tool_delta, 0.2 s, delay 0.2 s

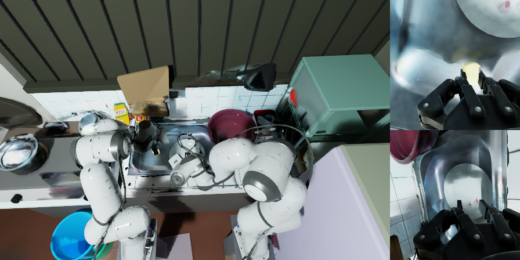R -45 1133 515, 11 79 61, -10 62 -78, 40. L -278 1269 648, 1 100 1, 37 1 -93, 28. Camera 1338, -1 84 54, 100 1 0

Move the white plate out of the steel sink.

R500500500500500500499 L593545484498498533472
